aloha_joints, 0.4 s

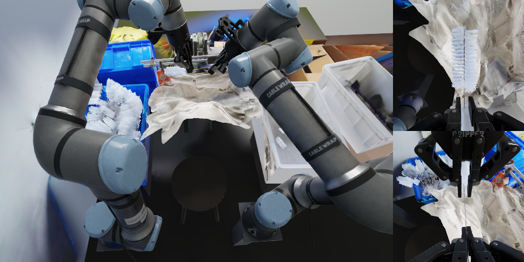R joints -63 -74 -96 -73 113 -38, 432 -111 468, 20 54 -82, 94 -34 1, 4. L joints -105 -100 -59 -112 75 -86, 461 -32 459, -9 -25 -96, 94 -34 0, 15. Camera -174 -28 994, 55 -2 -83, -5 -100 -1
[-1.841, -1.747, -1.037, -1.953, 1.306, -1.494, 0.17, -1.092, -1.298, -1.669, -1.272, 1.969, -0.656, 0.04]

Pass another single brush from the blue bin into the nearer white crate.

[-1.833, -1.762, -0.971, -2.005, 1.306, -1.486, 0.17, -1.092, -1.298, -1.669, -1.272, 1.969, -0.656, 0.00]
